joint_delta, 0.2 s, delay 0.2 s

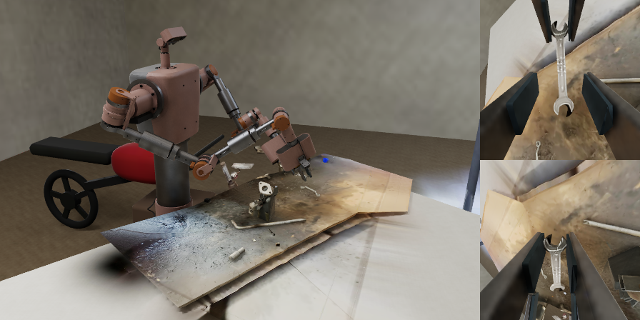R joints 156 -102 -97 -56 13 99 67, 641 -75 211, 33 28 -90, -66 -61 -43, 20. L joints -125 -103 153 -91 7 84 -7, 593 -22 215, 68 -27 -68, -68 -57 -45, 42. Camera 941 -1679 865, -32 88 -34, 94 34 0

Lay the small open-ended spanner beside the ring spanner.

R493508460433531530572480 L499499499500498499500501
